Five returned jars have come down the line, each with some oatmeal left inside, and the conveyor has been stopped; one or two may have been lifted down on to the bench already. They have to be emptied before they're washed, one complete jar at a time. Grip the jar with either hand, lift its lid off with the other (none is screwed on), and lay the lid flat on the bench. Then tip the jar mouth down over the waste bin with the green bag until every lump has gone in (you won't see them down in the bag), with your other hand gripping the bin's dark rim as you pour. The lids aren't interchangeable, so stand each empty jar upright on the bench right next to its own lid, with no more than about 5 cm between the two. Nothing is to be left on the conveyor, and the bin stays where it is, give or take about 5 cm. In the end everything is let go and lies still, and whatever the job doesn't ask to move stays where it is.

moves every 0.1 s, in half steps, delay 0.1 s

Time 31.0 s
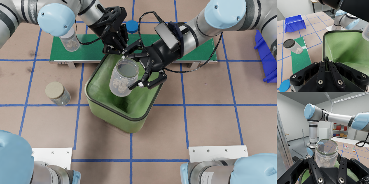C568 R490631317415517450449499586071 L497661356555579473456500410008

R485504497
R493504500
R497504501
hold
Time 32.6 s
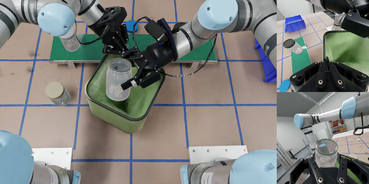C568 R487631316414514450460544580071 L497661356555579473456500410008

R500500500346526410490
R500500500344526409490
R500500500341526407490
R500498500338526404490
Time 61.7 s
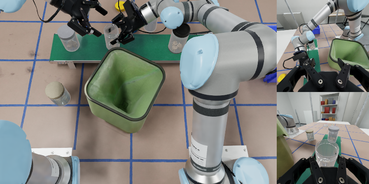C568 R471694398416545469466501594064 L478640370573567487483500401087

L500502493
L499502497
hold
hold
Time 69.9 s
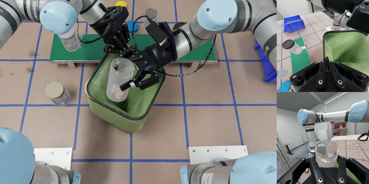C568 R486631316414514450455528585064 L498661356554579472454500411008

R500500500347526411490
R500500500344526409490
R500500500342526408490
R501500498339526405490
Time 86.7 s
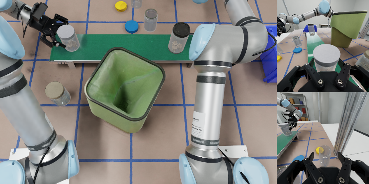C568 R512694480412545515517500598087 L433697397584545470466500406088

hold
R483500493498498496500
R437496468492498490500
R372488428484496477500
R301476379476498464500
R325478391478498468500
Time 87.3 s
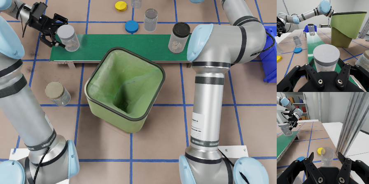C568 R505694476414549513517503599087 L433697397584545470466500406088

R286470349476502457500
R339474381484502467500
R305464336482506459500
R353470369488506468500
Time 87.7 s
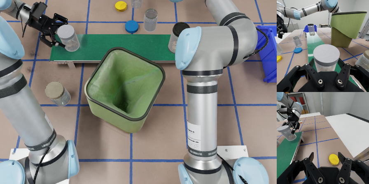C568 R482691461422563508517510598087 L433697397584545470466500406088

R321456320488512458500
R365464358493510468500
R343450313496516461500
R336436277498522457500
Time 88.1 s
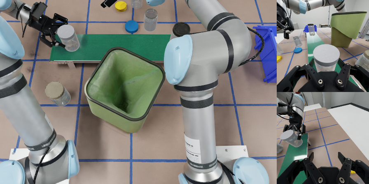C568 R462687443433574507522512597087 L433697397584545470466500406088

R369446314500520466500
R373436293504524466500
R391432295508524471500
R406432306511524474500
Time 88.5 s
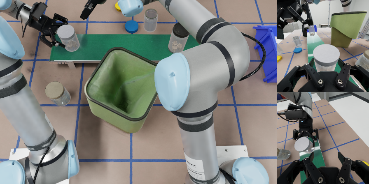C568 R445680419447584511532508594087 L433697397584545470466500406088

R429442339509520480500
R454458388507516486500
R473474433505510493500
R488486465502506497500
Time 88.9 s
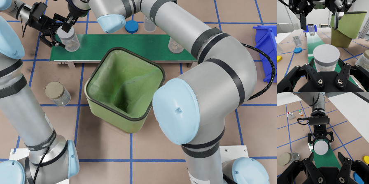C568 R435674399456588518540501591087 L433697397584545470466500406088

R494492484
R498496492
R498496496
hold
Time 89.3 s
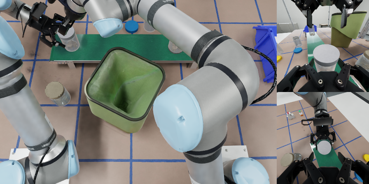C568 R434673396457588520542500591087 L433697397584545470466500406088

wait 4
R484530509
R451588522
R434618525
R441610522
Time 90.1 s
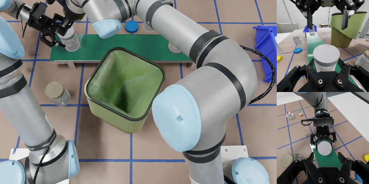C568 R432675397457588520542500591087 L433697397584545470466500406088

R458580515
R474550509
R487528505
R493516503
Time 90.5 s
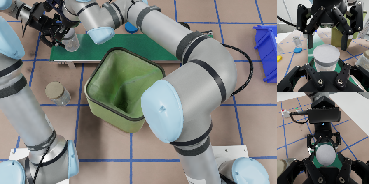C568 R427685399457588520542500591087 L433697397584545470466500406088

R496510502
R497506501
hold
hold
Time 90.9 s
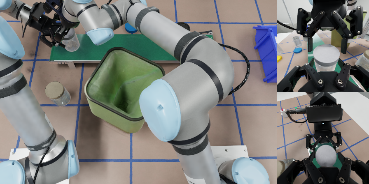C568 R426687399457588520542500591087 L433697397584545470466500406088

hold
hold
R503498499500500500460 L500500500500500500460
R503498499500500500460 L500500500500500500460
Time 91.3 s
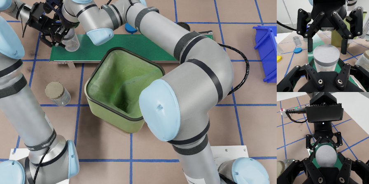C568 R426687399457588520542500591087 L433697397584545470466500406088

R503498499500500500460 L500500500500500500460
hold
R503498499500500500460 L500500500500500500460
R503498499500500500460 L500500500500500500460
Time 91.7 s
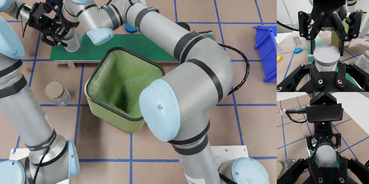C568 R426687399457588520542500591072 L433697397584545470466500406072

R502498501500500500460 L500500500500500500460
R500498500500500500460
R499480502
R500444500
R500424500
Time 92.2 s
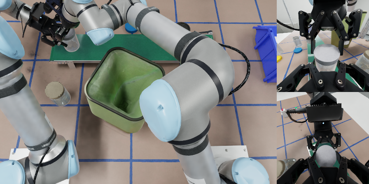C568 R426687399457588520542500591072 L433697397584545470466500406072

R499430502
R499448502
R499470502
R497484501
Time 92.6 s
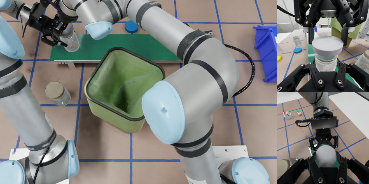C568 R426679399457588519542500591072 L433697397584545470466500406072

R497490501
R497494501
hold
hold
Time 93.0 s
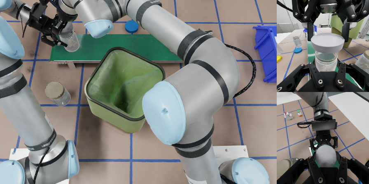C568 R426677399457588520542500591072 L433697397584545470466500406072

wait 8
R517500529502512501490
R552490594504538505490
R589480656506564509490
R601478674508572510490
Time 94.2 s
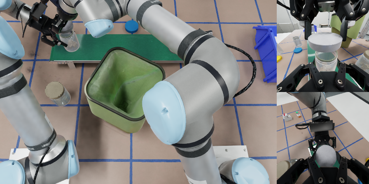C568 R428677402458588523547500588072 L433697397584545470466500406072

R583478643508558510490
R558484596505540506490
R533490554504522505490
R517494529502512501490
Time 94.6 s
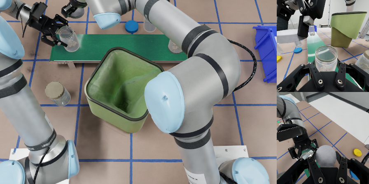C568 R437675419462585535567500574072 L433697397584545470466500406072

R509496516
R505498511
R503498507
hold
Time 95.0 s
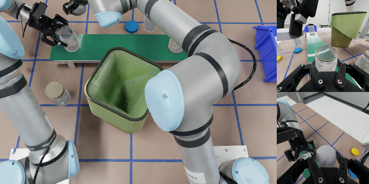C568 R439674422463585537570500571072 L433697397584545470466500406072

hold
hold
hold
hold
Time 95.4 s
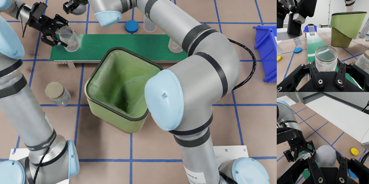C568 R439674422463585537570500571072 L433697397584545470466500406072

hold
R512532521500506500490
R550608576496526499490
R603708639492550497490
R597694631492548497490
R638756659493562495490
R609696617495548497490
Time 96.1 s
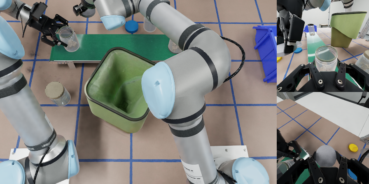C568 R447692434469586540580501560072 L433697397584545470466500406072

R631722620495554497490
R602664585497540498490
R594648572497536498490
R566600548498524499490
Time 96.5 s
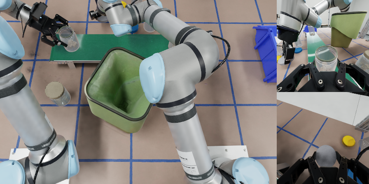C568 R461716448479588543590500543072 L433697397584545470466500406072

R542564531498516499490
R525536517500510500490
R513518509
R507508505
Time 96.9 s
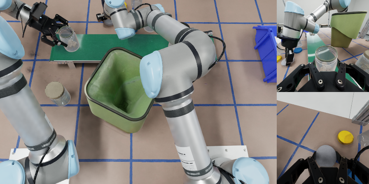C568 R468726452483588544593500536072 L433697397584545470466500406072

R502502504
R502502501
hold
hold
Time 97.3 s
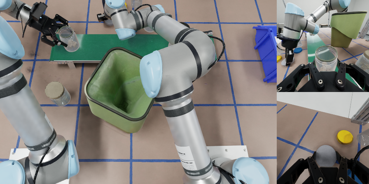C568 R468727453484588544594500534072 L433697397584545470466500406072

hold
R500498500500500500516
R500498500500500500516
R500496500500500500516
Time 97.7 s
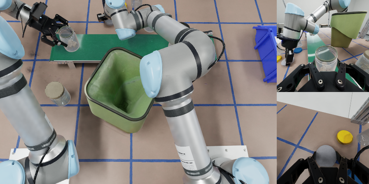C568 R468727453484588544594500534072 L433697397584545470466500406072

R500496500500500500516
R500484500500500500516
R500472500
R500460500
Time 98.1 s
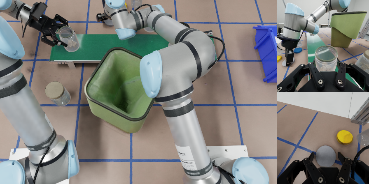C568 R468727453484588544594500534087 L433697397584545470466500406072

R500452500
R499460502
R499470502
R499478502
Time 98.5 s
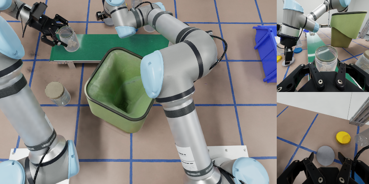C568 R468723453484588544594500534087 L433697397584545470466500406072

R499484502
R499486502
R499488502
R499490502
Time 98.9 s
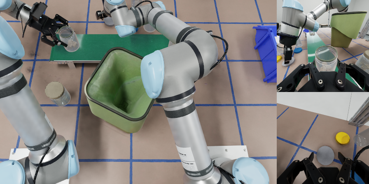C568 R468722453484588544594500534087 L433697397584545470466500406072

R499494502
R499496502
hold
hold
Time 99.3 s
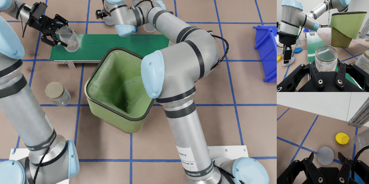C568 R468721453484588544594500534087 L433697397584545470466500406072

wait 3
R502498497498498499500
R508484491498492499500
R518464478496484499500
R531436463494474501500
R544410443492462502500
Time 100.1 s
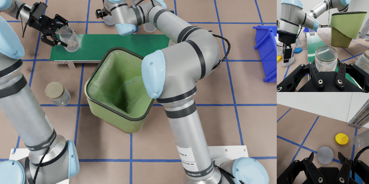C568 R469719452483588543593500537087 L433697397584545470466500406072

R556386422491452503500
R565364399491444506500
R574348376493438510500
R578336352495432514500
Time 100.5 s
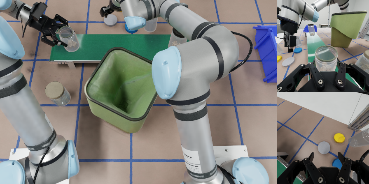C568 R475706444474590536585503553087 L433697397584545470466500406072

R580330329500428517500
R579328309504426522500
R560370347505444518500
R555374336507444522500
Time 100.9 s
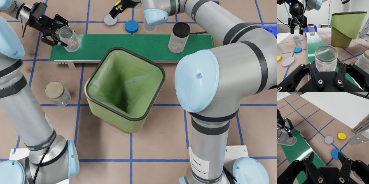C568 R484685425459588526566508575087 L433697397584545470466500406072

R552378327510444524500
R550374308515442527500
R548374297520442531500
R542382296523446533500
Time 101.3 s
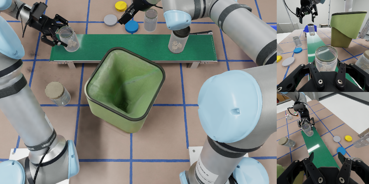C568 R490670405446582518545510589087 L433697397584545470466500406072

R535396305523450533500
R528414322524458532500
R521430347522464528500
R516448375520472524500
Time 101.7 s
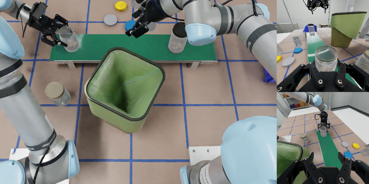C568 R495656382432573512524506597087 L433697397584545470466500406072

R509464409515480517500
R507480441509488511500
R504490466505494506500
R503496482
